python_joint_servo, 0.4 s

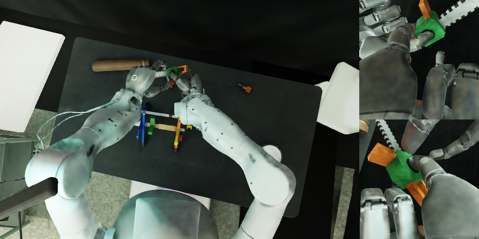R joints 113 -13 -33 78 35 -43 -17, 594 68 234, 35 84 -42, -36 53 77, 24, tips -48 -80 198, -46 -112 198, -27 -79 96, -7 -82 91, 12 -87 82. L joints 138 -14 -77 98 0 -45 13, 577 97 261, 35 -52 -78, 93 32 20, 54, tips -57 63 197, -55 128 197, -26 78 96, -7 82 92, 11 86 82. Camera 381 10 1287, 4 1 -100, 16 -99 0
right.servo_j([1.969, -0.218, -0.579, 1.360, 0.616, -0.754, -0.303])
right.gripper.move(0.024)
right.move_thumb(-0.048, -0.080, 0.198)
right.move_index(-0.046, -0.112, 0.198)
right.move_middle(-0.027, -0.079, 0.096)
right.move_ring(-0.007, -0.082, 0.091)
right.move_little(0.012, -0.087, 0.082)
left.servo_j([2.400, -0.251, -1.343, 1.704, -0.005, -0.785, 0.226])
left.gripper.move(0.054)
left.move_thumb(-0.057, 0.063, 0.197)
left.move_index(-0.055, 0.128, 0.197)
left.move_middle(-0.026, 0.078, 0.096)
left.move_ring(-0.007, 0.082, 0.092)
left.move_little(0.011, 0.086, 0.082)

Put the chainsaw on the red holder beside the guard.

right.servo_j([2.033, -0.296, -0.679, 1.439, 0.411, -0.772, -0.157])
right.gripper.move(0.000)
left.gripper.move(0.057)
left.move_middle(-0.026, 0.078, 0.097)
